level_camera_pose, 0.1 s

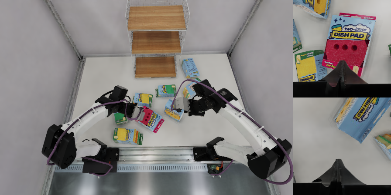R 196 764 336, -42 89 15, 1 -16 99, 0. L -64 810 354, 78 62 -3, -32 35 -88, 0. Camera 939, -3 87 49, 100 4 0
R549691334458589515501484599000 L484703338578562497468535412000

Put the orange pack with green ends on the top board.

R545688338467593518517488598000 L475707330566575498474520406000
